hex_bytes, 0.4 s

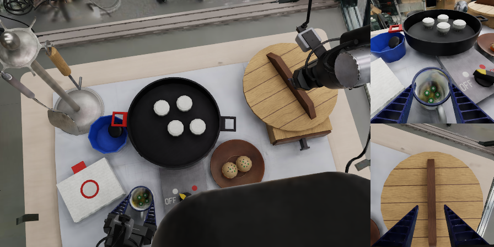R 301 814 360, -21 90 37, 87 0 50, 49. L -117 890 40, 23 41 88, 97 0 -25, 60. Camera 967, 0 96 27, 100 0 0

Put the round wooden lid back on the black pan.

80080080080080080084E8137FC7FF8088087FFD0B
